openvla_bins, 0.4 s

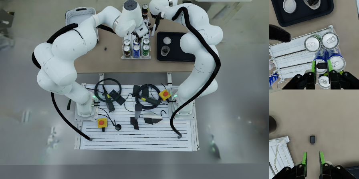R 195 -593 1269, 0 24 97, 98 20 -5, 27. L 45 -366 1068, 18 16 97, -22 97 -11, 28. Camera 1151, 0 -24 -97

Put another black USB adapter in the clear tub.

128 128 128 128 128 128 83 173 132 128 131 133 125 0
